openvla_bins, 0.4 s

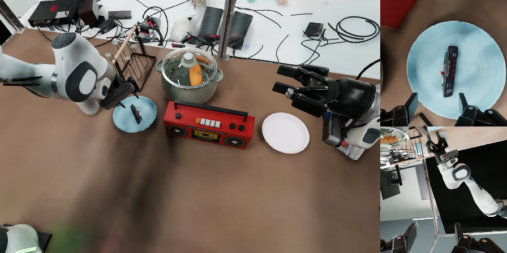R 198 -107 454, -92 -34 21, -40 72 -57, 60. L -248 -106 849, 23 34 91, -81 59 -2, 63. Camera 766, -1 -48 -88

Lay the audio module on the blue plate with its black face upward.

128 128 128 128 128 128 175 121 108 84 128 128 129 202
